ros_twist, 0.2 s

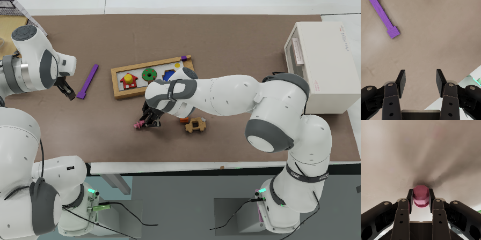R 289 142 22, -19 57 -80, -95 -31 0, 29. L 330 410 208, 1 0 -100, -73 -68 0, 49. Camera -241 -13 1200, 42 0 -91, -1 -100 0

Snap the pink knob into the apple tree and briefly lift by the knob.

right_twist: {linear: {x: 0.001, y: -0.001, z: 0.038}, angular: {x: 0.00, y: 0.00, z: -0.01}}
right_gripper: {position: 0.000}
left_twist: {linear: {x: 0.000, y: 0.000, z: 0.000}, angular: {x: 0.00, y: 0.00, z: 0.00}}
left_gripper: {position: 0.049}
